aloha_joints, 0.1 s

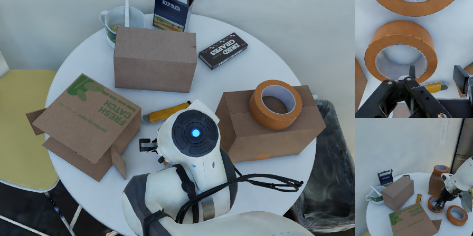R joints -5 -9 16 -149 -5 163 13, 515 91 68, 37 0 -93, -1 100 0, 55. Camera 152 183 824, 50 -14 -85, -7 -99 12
[-0.085, -0.158, 0.273, -2.604, -0.079, 2.846, 0.233, 0.63]

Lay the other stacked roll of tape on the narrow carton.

[-0.095, -0.136, 0.280, -2.602, -0.102, 2.865, 0.250, 0.64]
